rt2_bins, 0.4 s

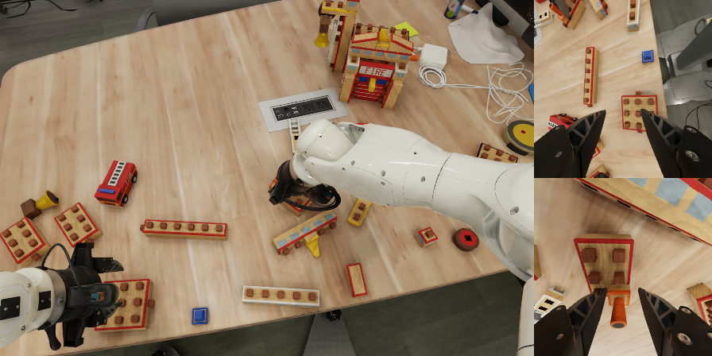R 543 -169 52, 29 23 -93, -59 81 1, 45. L 368 182 141, 23 -25 -94, -93 22 -29, 53. Camera 171 -46 744, 50 -12 -86, -24 -97 0

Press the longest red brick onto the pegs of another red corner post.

0 120 119 161 128 128 128 129 169 83 104 106 159 120 87
